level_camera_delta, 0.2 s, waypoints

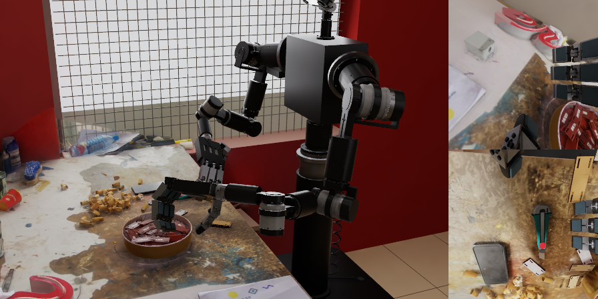R -74 848 1932, -42 87 28, 43 -8 90, 114, tips -113 -41 144, -160 -171 125, -136 -195 130, -108 -213 122. L -109 737 1347, -12 92 -38, -97 -19 -13, 58, tips -112 60 135, -120 128 137, -94 145 136, -70 163 128. Camera 887, 0 34 94, 100 0 0

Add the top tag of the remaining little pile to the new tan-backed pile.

R509501505501499500500t501500500i500499500m500500500r500500500 L500500500500500500499t499501499i500500500m500500500
